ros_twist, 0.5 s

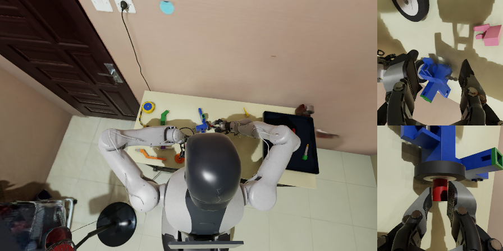R 457 -107 44, 24 83 -50, 74 18 65, 20. L 330 38 85, 9 -50 -86, 18 86 -48, 52. Camera 26 56 1227, 34 1 -94, -1 -100 -1

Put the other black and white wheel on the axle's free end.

right_twist: {linear: {x: 0.000, y: 0.000, z: 0.000}, angular: {x: 0.00, y: 0.00, z: 0.00}}
right_gripper: {position: 0.000}
left_twist: {linear: {x: -0.058, y: -0.054, z: -0.003}, angular: {x: 0.26, y: -0.49, z: -0.43}}
left_gripper: {position: 0.073}
